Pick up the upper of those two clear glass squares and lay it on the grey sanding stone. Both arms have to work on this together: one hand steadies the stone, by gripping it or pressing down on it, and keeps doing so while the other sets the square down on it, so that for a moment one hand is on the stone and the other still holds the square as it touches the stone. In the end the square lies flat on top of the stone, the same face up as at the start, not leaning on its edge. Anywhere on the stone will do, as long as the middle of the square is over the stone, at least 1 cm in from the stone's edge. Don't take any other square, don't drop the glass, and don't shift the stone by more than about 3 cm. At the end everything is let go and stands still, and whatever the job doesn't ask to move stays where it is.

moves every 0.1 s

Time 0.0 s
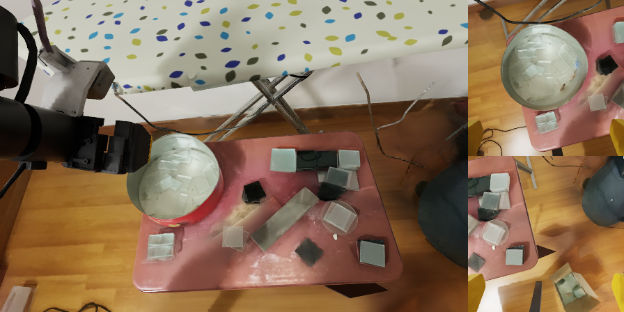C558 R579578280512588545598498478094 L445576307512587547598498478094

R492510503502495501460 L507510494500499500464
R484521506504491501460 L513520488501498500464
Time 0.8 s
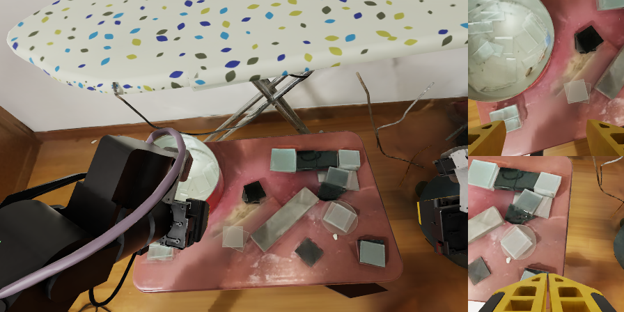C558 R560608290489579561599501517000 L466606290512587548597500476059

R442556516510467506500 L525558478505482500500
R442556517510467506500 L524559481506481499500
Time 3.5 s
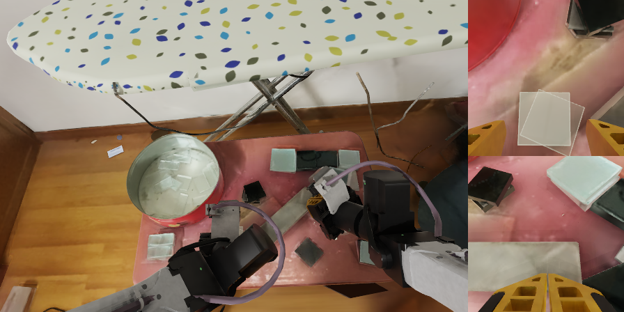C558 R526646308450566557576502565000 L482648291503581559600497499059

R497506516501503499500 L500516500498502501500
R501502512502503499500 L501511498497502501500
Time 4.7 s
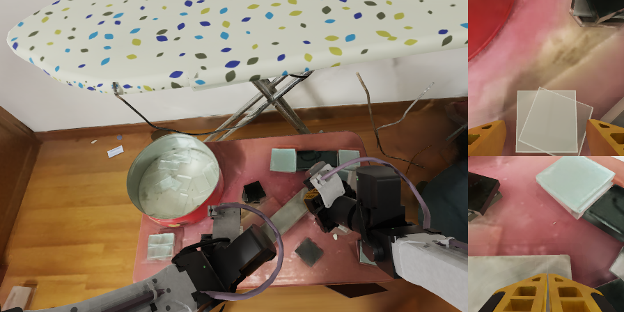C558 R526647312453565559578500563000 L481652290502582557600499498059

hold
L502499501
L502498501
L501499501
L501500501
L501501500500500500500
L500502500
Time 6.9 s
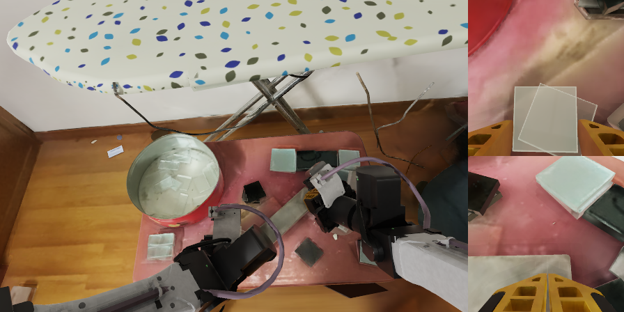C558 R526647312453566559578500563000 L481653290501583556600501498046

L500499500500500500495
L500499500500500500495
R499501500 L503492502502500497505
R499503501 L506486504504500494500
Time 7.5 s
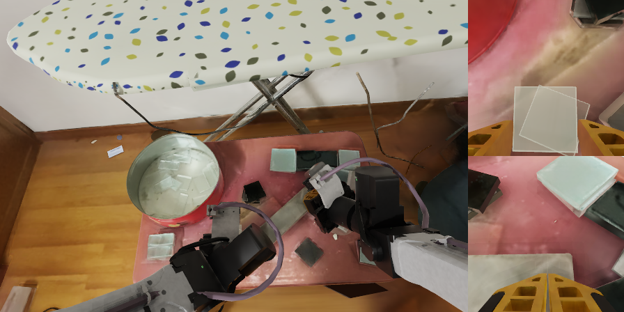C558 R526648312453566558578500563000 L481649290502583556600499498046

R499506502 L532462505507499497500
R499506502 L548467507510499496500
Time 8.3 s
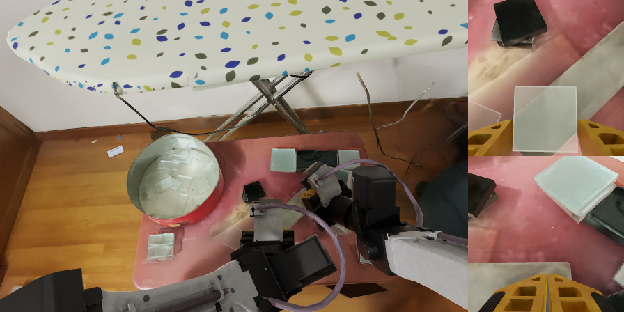C558 R525649314452564560578499563000 L502646291503577564600498498046

R502511494497501500500 L504498502504499500500
R502511494497501499500 L505498501504500500500
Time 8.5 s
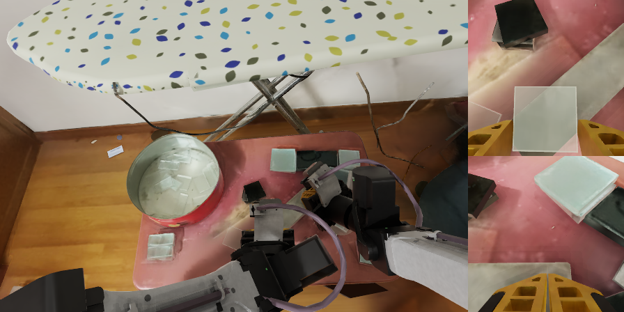C558 R525649314452564560578499563000 L502646291503576565600498499046

R502511494497501499500 L504498501503500500500
R502511494497501499500 L504498501
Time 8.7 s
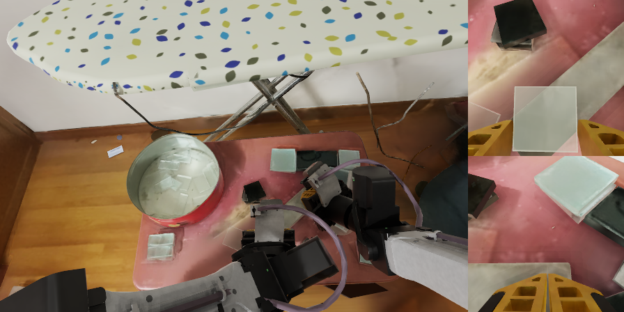C558 R525649314452564560578499563000 L502646291503576565600498498046

R502511494497501499500 L503498501
R502511494497501499500 L502499501
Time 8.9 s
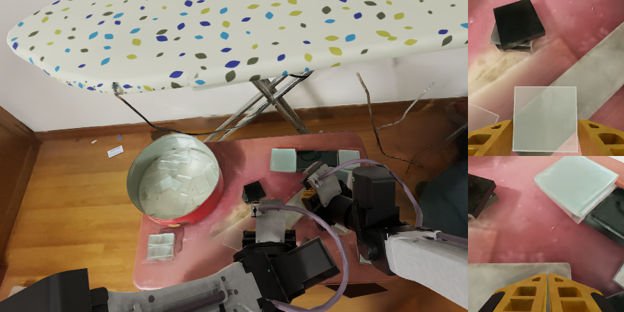C558 R525649314452564560578499563000 L502645291503575566600498498046

R502511494497501499500
R502511494497501499500
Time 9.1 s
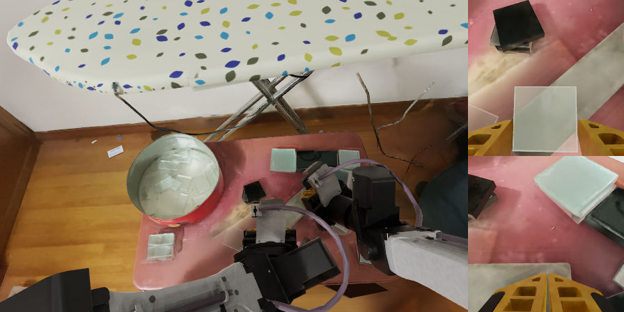C558 R525649314452563560578499563000 L503645291503575567600497499046

R502511494497501499500
R502511494497500499500
R502511494497500499500 L500502499
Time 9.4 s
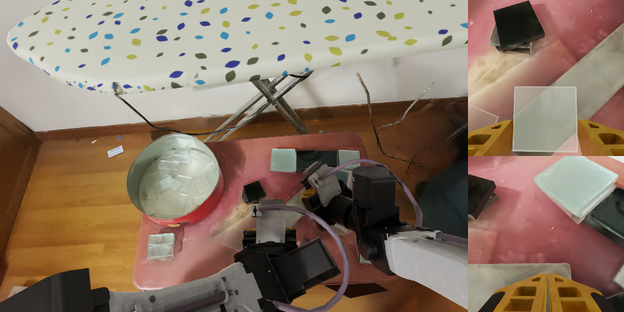C558 R525649314452563560578499563000 L503645291503574567600497499046

R502511494497500499500 L499504499499500501500
R502511494497500499500 L498505499
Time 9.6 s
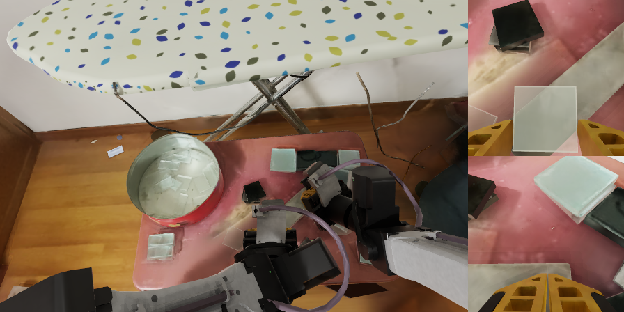C558 R525649314452563560578499563000 L503646291503575567600498499046

R502511494497500499500 L498505499499500502500
R502511494497500499500 L498504499
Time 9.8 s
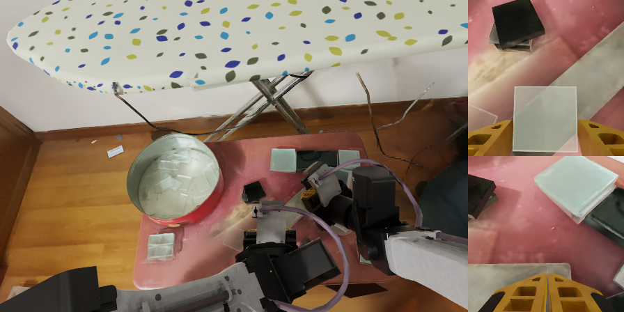C558 R525649314452563560578499563000 L502647291502575566600499499046

R502511494497500499500 L498504499
R502511494497500499500 L498504499499500502500
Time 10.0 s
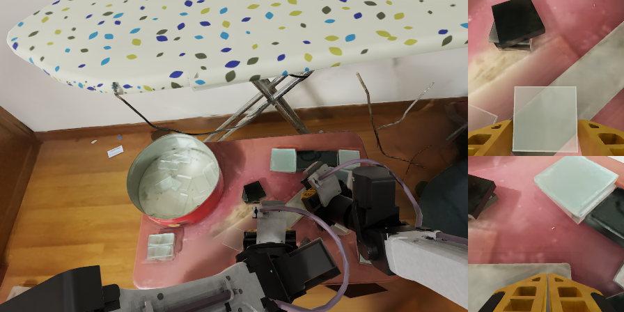C558 R525649314452563560578499563000 L502647291502575566600499499046

R502511494497500499500 L498505499
R502511494497500499500 L498505499
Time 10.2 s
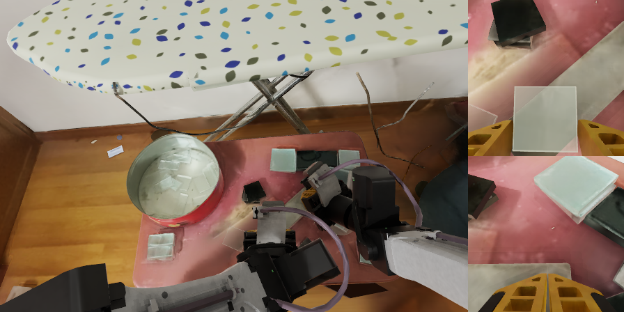C558 R525649314452563560578499563000 L502648291501575566600500499046

R502511494497501499500 L498504499499500502500
R502511494497500499500 L498504499
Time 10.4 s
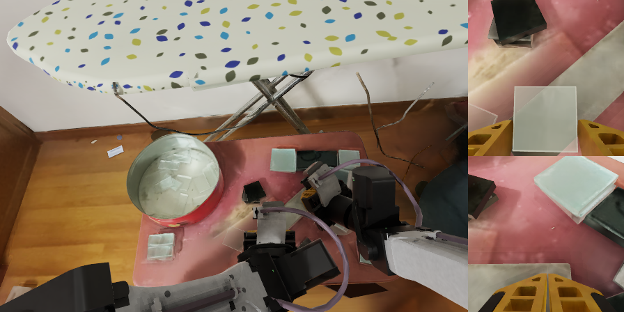C558 R525649314452563560578499563000 L502648291500575566600501499046

R502511494497500499500 L498504499
R502511494497500499500 L498504499499500502500
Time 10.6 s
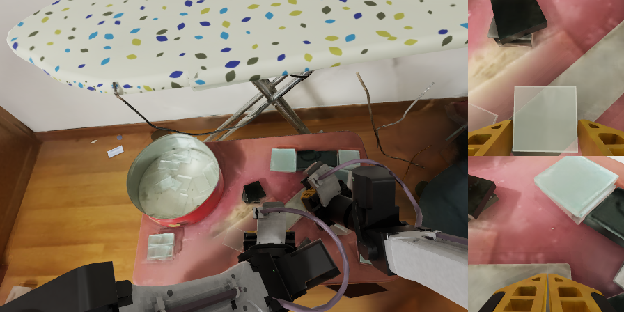C558 R525649314451563560578499563000 L502649291500575566600501499046

R502511494497501499500 L497504499
R503510494497501499500 L497506498
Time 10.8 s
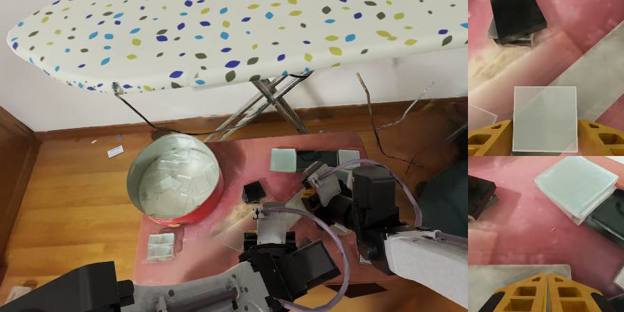C558 R525649314451563561577499563000 L502649291500575566600502499046

R503511493497501499500 L500500500500500500500
R503511493497501499500
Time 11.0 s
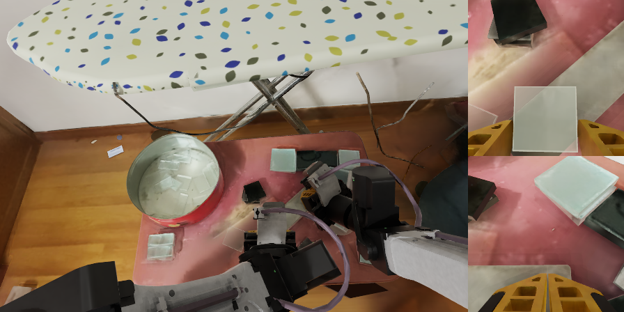C558 R524649314451563561577499563000 L502649291500575566600502499046

R503511493496501498500
R503511493496501498500
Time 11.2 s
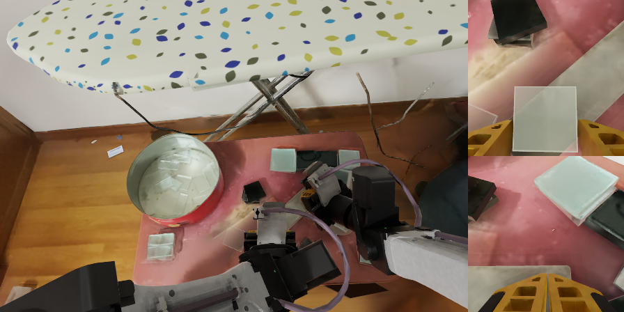C558 R524649314451563561577499563000 L502649291500575566600502499046

R503510493496501498500
R503510493496501498500 L500500500500500500522
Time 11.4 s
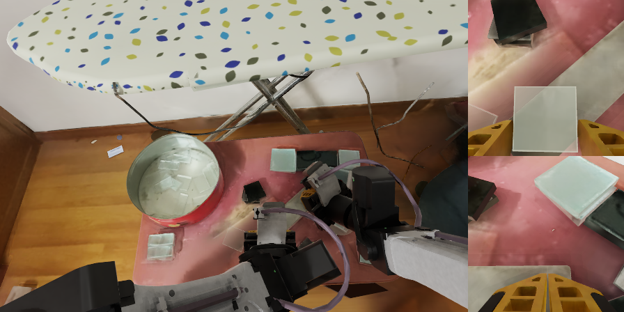C558 R524649314451563561577499563000 L502649291500575566600502499051

R503510493496501498500 L500500500500500500522
R503510493496501498500 L500500500500500500513
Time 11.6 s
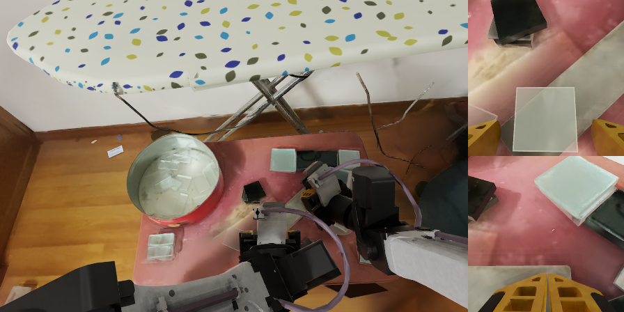C558 R524649314451563561577499563000 L502649291500575566600502499067

R503510493496501498500
R503510493497501498500
R503510493497501498500
R503510493496501498500
R503511493496501498500
R503498496500501499500 L502493501501500497500
R503487499503501499500 L504486502502500495500
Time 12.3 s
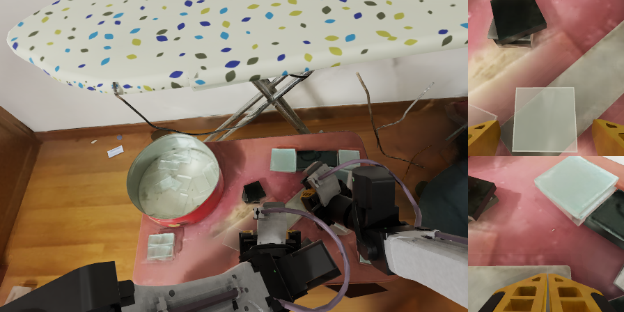C558 R524649314451563561577499563000 L502649291500575566600501499067

R512476489501501499500 L498473490501500496500
R522465478500501499500 L491461479501500498500
